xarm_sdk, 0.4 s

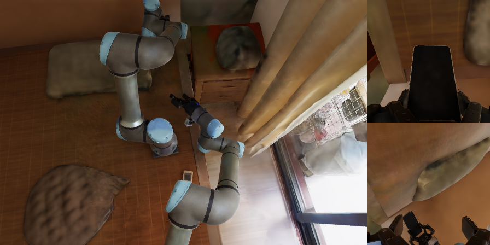R 120 556 161, -42 85 -31, -77 -16 62, 87. L 112 1056 146, 10 42 -90, -98 17 -2, 72. Camera 29 -19 1284, 8 35 -93, 98 -22 0
right.set_servo_cartesian([119.7, 555.8, 160.8, 116.5, 46.4, -133.6])
right.set_gripper_position(848)
left.set_servo_cartesian([112.4, 1055.6, 145.8, -178.4, 25.8, -99.3])
left.set_gripper_position(703)

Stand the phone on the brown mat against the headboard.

right.set_servo_cartesian([119.7, 555.8, 161.0, 116.7, 46.4, -133.6])
left.set_servo_cartesian([112.7, 1100.2, 115.0, -180.0, 28.8, -94.3])
left.set_gripper_position(312)
